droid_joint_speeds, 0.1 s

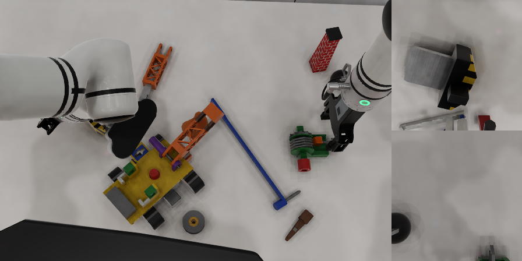R joints 79 74 -25 62 -33 36 101, 367 -286 69, 1 0 -100, -100 0 -1, 53. L joints -92 -108 11 -50 93 -62 42, 421 210 75, 31 49 -82, -85 53 0, 25. Camera 97 -34 756, 38 -2 -93, -4 -100 0

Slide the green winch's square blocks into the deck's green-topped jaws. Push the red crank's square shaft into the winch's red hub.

[0.08, -0.03, -0.03, 0.07, 0.09, -0.04, -0.05, 0.16, 0.00, 0.00, 0.00, -0.01, 0.01, 0.00, -0.01, 0.60]
